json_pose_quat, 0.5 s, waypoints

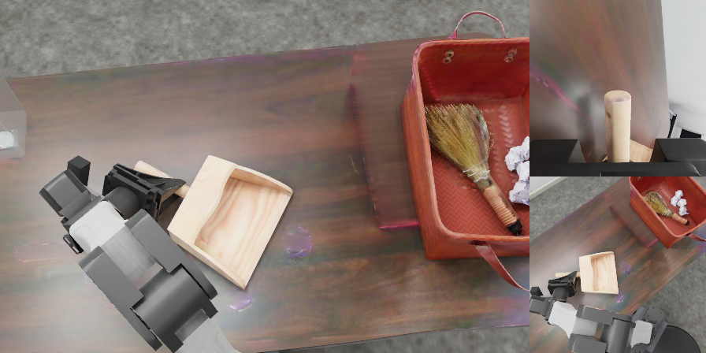R 375 -23 41, 48 -68 -56, 33 -45 83, 19. Camera -55 8 1050, 36 -16 -92, -41 -91 0
{"arm": {"position": [0.375, -0.023, 0.041], "rotation": [0.449, 0.840, 0.273, 0.138], "gripper": 0.019}}

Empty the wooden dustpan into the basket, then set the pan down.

{"arm": {"position": [0.377, -0.023, 0.042], "rotation": [0.448, 0.840, 0.271, 0.141], "gripper": 0.041}}
